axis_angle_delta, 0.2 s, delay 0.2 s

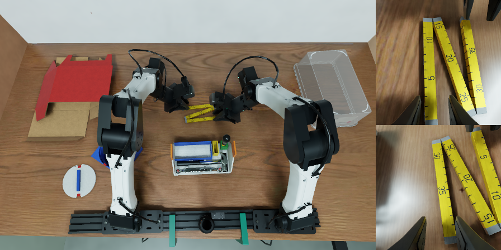R 381 -44 37, -8 69 -71, 99 -1 -13, 28. L 430 73 35, -5 -69 -72, -99 -7 13, 27. Camera 32 53 820, 37 2 -93, 0 -100 -2

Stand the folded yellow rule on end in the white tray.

right position: -1.4 -7.7 6.2; rotation: -0.28 0.75 -0.60 16.6; gripper: 5.2
left position: 1.2 0.8 3.9; rotation: 0.05 0.62 0.79 37.4; gripper: 4.2
